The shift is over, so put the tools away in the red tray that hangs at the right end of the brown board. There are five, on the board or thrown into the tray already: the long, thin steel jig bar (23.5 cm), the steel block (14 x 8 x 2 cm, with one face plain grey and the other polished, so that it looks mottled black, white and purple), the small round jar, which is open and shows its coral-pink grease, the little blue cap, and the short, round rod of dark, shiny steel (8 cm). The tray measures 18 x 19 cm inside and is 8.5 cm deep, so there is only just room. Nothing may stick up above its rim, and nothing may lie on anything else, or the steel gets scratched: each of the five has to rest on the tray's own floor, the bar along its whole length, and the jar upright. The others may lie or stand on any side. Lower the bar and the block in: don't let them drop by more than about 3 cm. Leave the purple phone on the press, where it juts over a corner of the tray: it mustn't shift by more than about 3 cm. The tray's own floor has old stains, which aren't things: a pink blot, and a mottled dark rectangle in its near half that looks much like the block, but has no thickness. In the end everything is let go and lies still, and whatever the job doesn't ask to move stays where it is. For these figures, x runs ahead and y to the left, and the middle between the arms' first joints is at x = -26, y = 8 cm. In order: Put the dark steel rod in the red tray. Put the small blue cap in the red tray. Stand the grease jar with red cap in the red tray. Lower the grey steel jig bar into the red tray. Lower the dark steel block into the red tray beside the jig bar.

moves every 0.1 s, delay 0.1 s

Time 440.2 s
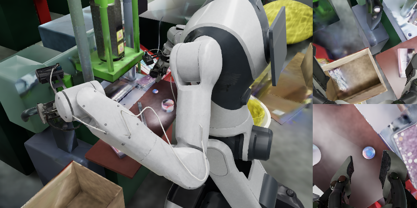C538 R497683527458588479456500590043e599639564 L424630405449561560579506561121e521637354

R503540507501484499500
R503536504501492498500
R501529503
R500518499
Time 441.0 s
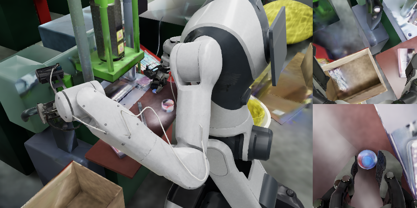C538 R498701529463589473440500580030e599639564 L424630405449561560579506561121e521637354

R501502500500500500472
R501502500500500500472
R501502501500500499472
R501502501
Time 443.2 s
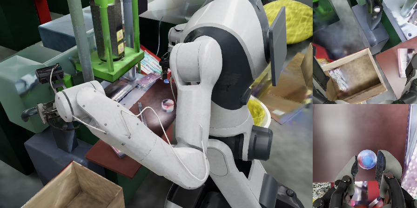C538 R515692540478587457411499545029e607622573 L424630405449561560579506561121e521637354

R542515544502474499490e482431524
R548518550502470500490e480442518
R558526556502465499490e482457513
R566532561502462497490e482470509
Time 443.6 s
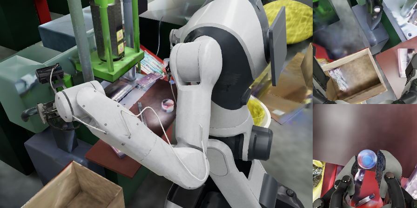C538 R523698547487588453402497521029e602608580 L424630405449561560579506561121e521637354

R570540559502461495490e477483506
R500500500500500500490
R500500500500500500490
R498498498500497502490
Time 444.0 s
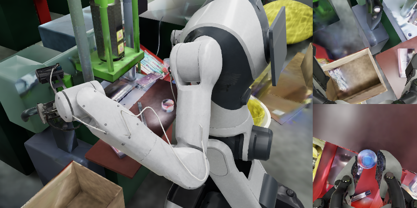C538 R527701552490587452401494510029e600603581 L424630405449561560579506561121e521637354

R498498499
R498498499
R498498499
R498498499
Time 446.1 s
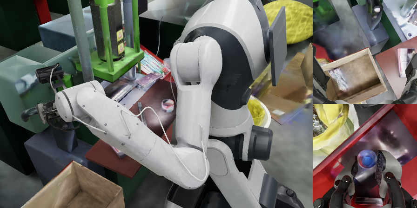C538 R549725569516589457407499464029e588609581 L424630405449561560579506561121e521637354

R502513498
R500507499500500500514
R500503499500500500511
R499501499500500500508
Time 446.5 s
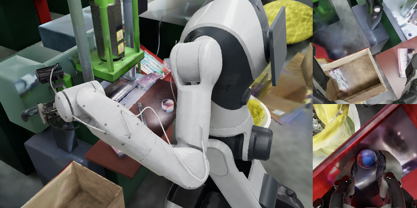C538 R550730568517589458407500463034e585612580 L424630405449561560579506561121e521637354

hold
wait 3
R499489500
R499478500
R492459496499503501500
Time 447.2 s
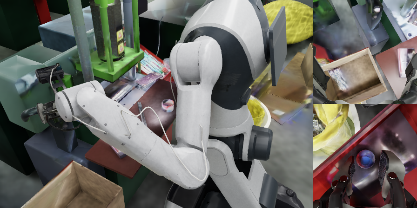C538 R550727568517589458407500462038e586610581 L424630405449561560579506561121e521637354

R485447492499505501500
R479444480500508502500
R477446469500512503500
R481457463499512502508
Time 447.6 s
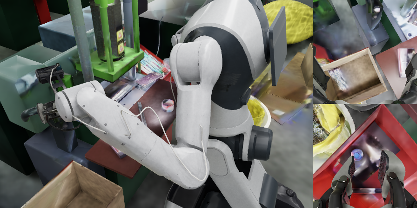C538 R543708561513589456404501472038e595602582 L424630405449561560579506561121e521637354

R485467464500510501508
R487477462500509500511
R487482464500508499507
R485486460501508498511
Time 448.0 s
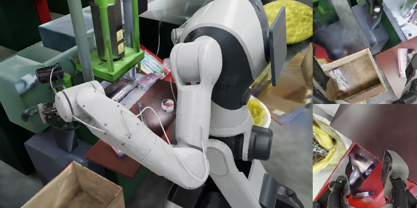C538 R536696546505589454401500489050e598597582 L424630405449561560579506561121e521637354

R484488456501508497508
R483489450500508496512e470494502
R481490447499509496509e462492501
R481490443500509496515
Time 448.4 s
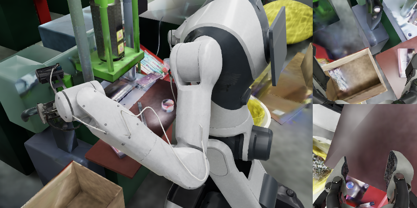C538 R528691528502588453400505505063e589594583 L424630405449561560579506561121e521637354

R480490439500511495511
R480489437499510495510
R480489438499510496505
R485492450499507497500e463512488
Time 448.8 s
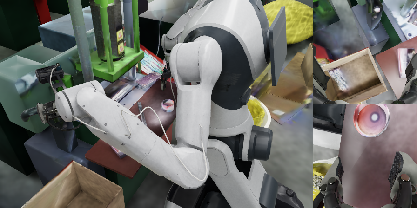C538 R518687505499588453404512525078e571593581 L424630405449561560579506561121e521637354

R490494461499504497500e474515490
R495497479499503498500
R499499493
hold
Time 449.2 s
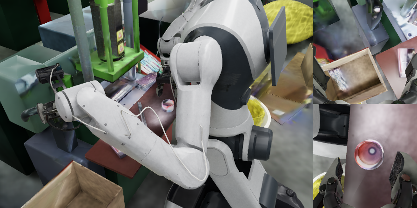C538 R514685492499588452406516531079e561597578 L424630405449561560579506561121e521637354

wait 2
R501509500
R502519499
R503523499
R502523499
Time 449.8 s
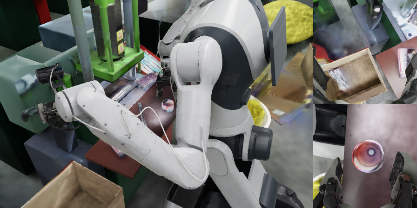C538 R514690492498588452406515531079e560599578 L424630405449561560579506561121e521637354

R501517500
R501512500
R500506500500500500460
R501503500500500500460e503506500
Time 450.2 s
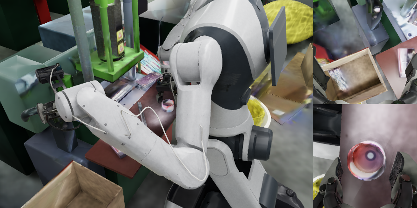C538 R514696492499588452406515531073e559602577 L424630405449561560579506561121e521637354

R500501499500500500460e503505501
R501501500500500500460
R501501502500500500460
R501501502500500500460
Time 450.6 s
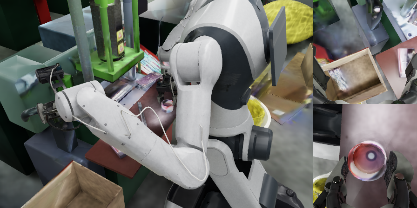C538 R514696491499588452406515530061e559604577 L424630405449561560579506561121e521637354

R500501502
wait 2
R500491501
R500482501
R502472506
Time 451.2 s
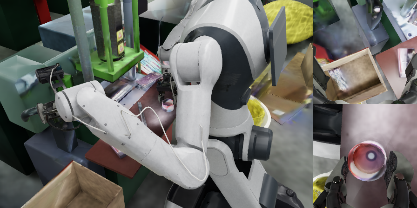C538 R515695492499588453406516531061e561602577 L424630405449561560579506561121e521637354

R503467514
R508475531
R512483543
R516492551501501500490e556499510
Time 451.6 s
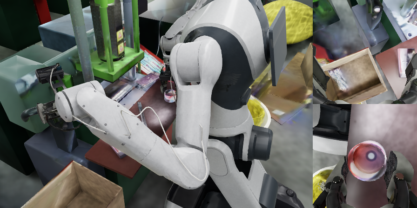C538 R518685501500588452406516529061e571597581 L424630405449561560579506561121e521637354

R516496553e555503506
R517501553500502500490
R516502553
R515503549501502499490
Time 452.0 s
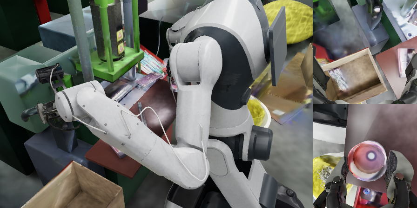C538 R527685522501589454405516528061e591596583 L424630405449561560579506561121e521637354

R513503546
R511503539
R509504535
R509506534500501500490
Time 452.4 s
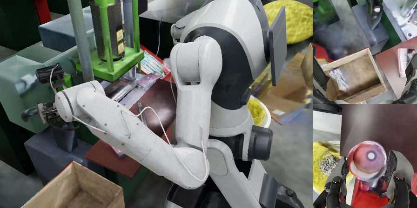C538 R534687540502589454406517529061e602595581 L424630405449561560579506561121e521637354

R509508537
R506516540
R505526541
R502541526
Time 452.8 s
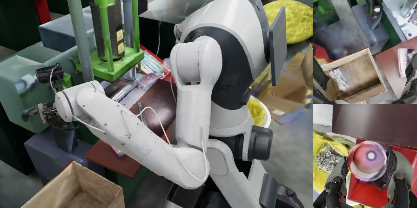C538 R538693555501589455406517530061e599589582 L424630405449561560579506561121e521637354

R498551513499501501490e457508504
R497552500498500501490
R498551495498499499490
R497540492
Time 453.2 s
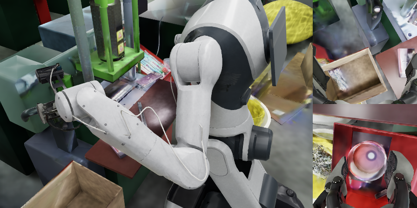C538 R537713561498589454406514532061e587594583 L424630405449561560579506561121e521637354

R497530493
R497519495
R497512496
R496505496499500501514
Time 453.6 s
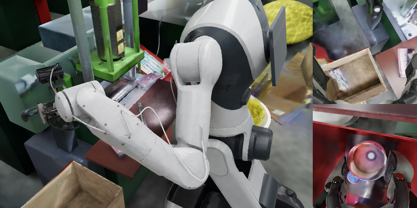C538 R538724560499588453406516531061e577600582 L424630405449561560579506561121e521637354

R495502496499500501510
R495500497499500501507
R495499497
R495498497
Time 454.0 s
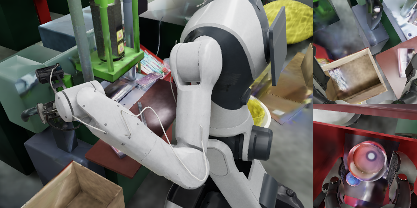C538 R538726560499588453406516531070e576602582 L424630405449561560579506561121e521637354

R495498497
R495498497
R496499497
R498499498
hold
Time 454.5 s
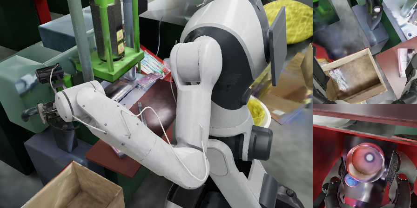C538 R537725559499588453406515531070e576601582 L424630405449561560579506561121e521637354

hold
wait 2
R500489500
R500479500
R499462503500502502500
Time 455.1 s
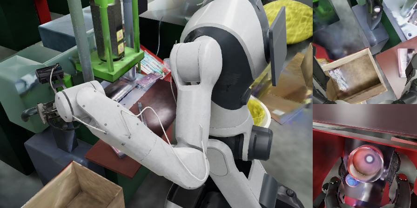C538 R536722558499588452406515530070e578599582 L424630405449561560579506561121e521637354

R499449505500503504500
R492446494501502507500
R486449481503501509500
R479458460502497508500
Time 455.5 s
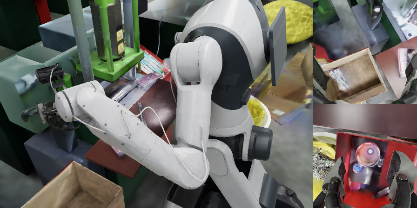C538 R535704557493589454406510532070e591591583 L424630405449561560579506561121e521637354

R474468448502493506500
R472479441502490503491
R471485439502488501491
R474490437503487500489
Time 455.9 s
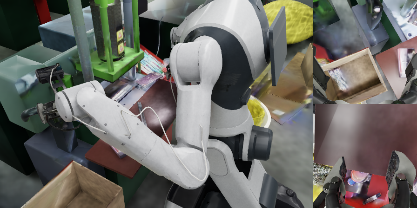C538 R523692536491589456403502525065e588587583 L424630405449561560579506561121e521637354

R474492437503486500493
R474492436503486499490e437504485
R473492437503487500493e439509479
R471493435501488501489
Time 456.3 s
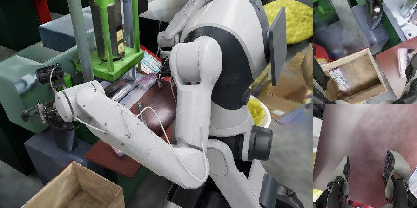C538 R511688512498591459400502509052e563585578 L424630405449561560579506561121e521637354

R471493437502488501492
R471492438503488501489
R471492437503488501493e449513457
R471493438503488501495e456517455
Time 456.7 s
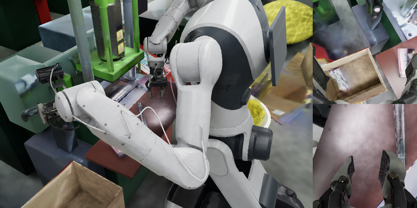C538 R498684487503593462400501493040e540586565 L424630405449561560579506561121e521637354

R473492438501489501500
R478494451501491501500
R483496464502494501500
R491499482501497501500
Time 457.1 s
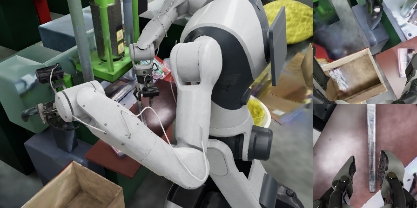C538 R488681466507594465402500480037e526590549 L424630405449561560579506561121e521637354

R498500493
hold
hold
hold
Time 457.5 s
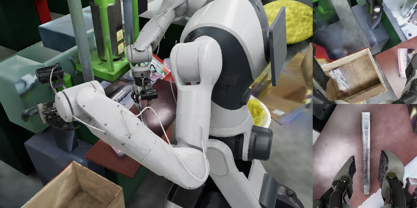C538 R487681463507594466402499478037e523590545 L424630405449561560579506561121e521637354

R498508510503500500500
R495514520505500500500
R494528526506500501500
R494538527506500501500
R498538518504501500500
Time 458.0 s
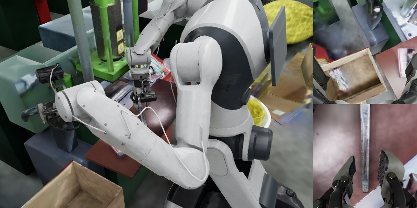C538 R485689470506596472403499477037e523593545 L424630405449561560579506561121e521637354

R500532508
R502522501
R502515499
R500508499500500499464
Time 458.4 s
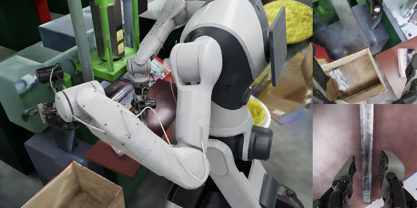C538 R484700474505597474402500478037e523599544 L424630405449561560579506561121e521637354

R500504500500500499464
R500501500500500500477
R501501500500500500483
R500501500500500500483
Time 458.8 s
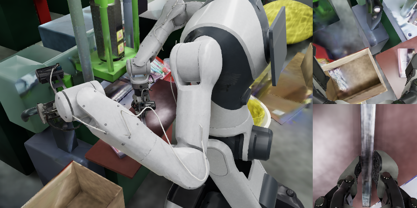C538 R484701474506596474402500478018e523600544 L424630405449561560579506561121e521638354

R500501500500500500483
R501491500 L505509504498500498500
R501481501 L509517509496500496500
R502470508501503501490 L518533517492500492500e514487486
R504464516501506501490 L524544523489500490500e516480481
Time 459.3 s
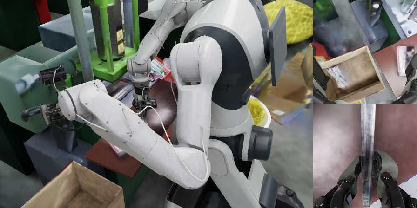C538 R486697474507597475402501478018e524597546 L426635407450565557579506562121e522637354

R512471531502511501490 L531555527485502487494
R518481543503516502490 L533557529485502487494
R524490550504518501490e536493545 L533556530486502487493e489476483
R526493551504518500490e540499544 L533555530486502487500e476468480
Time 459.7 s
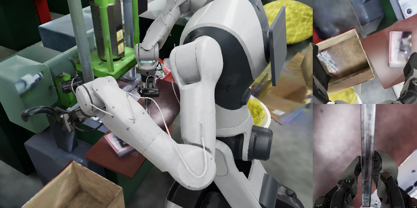C538 R492688486501598478400500496018e532589557 L437656417462582543579505561115e523631348

R527495549502519499490 L534557528485503487495
R527497549503519499490 L534557529486503486500
R527498551504519499490 L531553529486503487500e445486509
R527497550503519499490e553504530 L528550527486503489500e449501520
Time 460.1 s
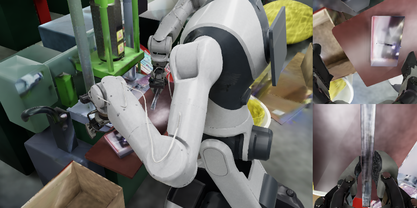C538 R503687506497599484402500522018e549588572 L451679428479595525580502560110e510623346

R527497551503520499490e558508528 L521539520489503492500
R526498549502520499490 L517528519493502493500
R527498549503520499490 L508514511497500497500
R527498551503520499490 L502504506e486490501
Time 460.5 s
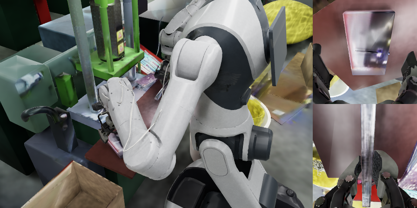C538 R515687526495599490412501547018e570590581 L459694435491599511581501558110e498627354

R527497550503520499490 Le485482496
R527497550503520498490e560510502 L498499497
R526497549502520498490e558513498
R526498549502520498490
